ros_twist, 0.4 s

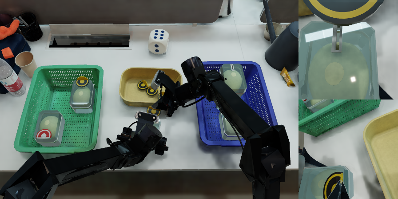R 415 -7 127, -2 77 -64, 92 -24 -32, 2. L 338 24 43, 61 -15 -78, -24 -97 0, 78. Camera -1 4 872, 51 1 -86, 2 -100 0

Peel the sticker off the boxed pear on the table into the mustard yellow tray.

right_twist: {linear: {x: 0.000, y: -0.002, z: -0.002}, angular: {x: -0.01, y: -0.01, z: 0.00}}
right_gripper: {position: 0.000}
left_twist: {linear: {x: -0.002, y: -0.002, z: 0.002}, angular: {x: 0.00, y: -0.01, z: -0.03}}
left_gripper: {position: 0.063}
